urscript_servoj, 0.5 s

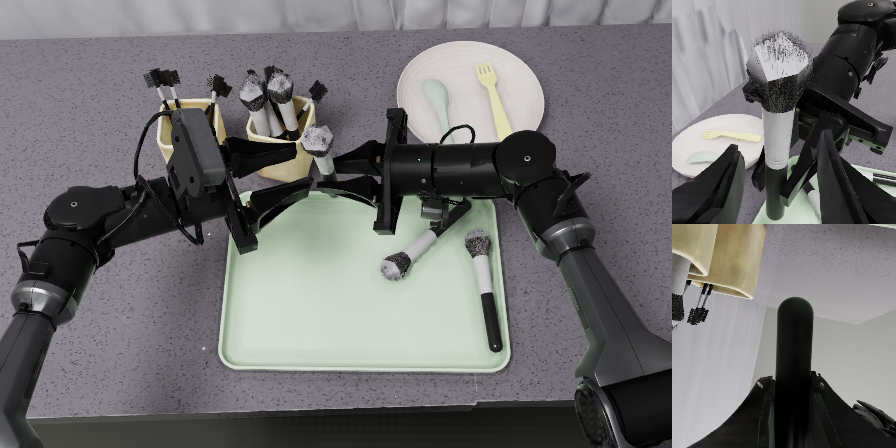R joints 14 115 -104 72 64 80, 432 13 181, 19 92 -34, -97 12 -20, 17. L joints -6 97 -79 -90 61 109, 407 57 234, 39 -91 -13, -92 -38 -12, 45. Camera 8 -2 857, 47 1 -88, 1 -100 -1
servoj([0.2425, 2.0056, -1.8117, 1.2564, 1.1125, 1.3984]) # right
rq_move(211) # right
servoj([-0.1050, 1.6946, -1.3759, -1.5741, 1.0569, 1.9085]) # left
rq_move(140) # left

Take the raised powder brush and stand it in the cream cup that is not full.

rq_move(255) # right
servoj([-0.1907, 1.7476, -1.4761, -1.5716, 0.9618, 1.8449]) # left
rq_move(136) # left
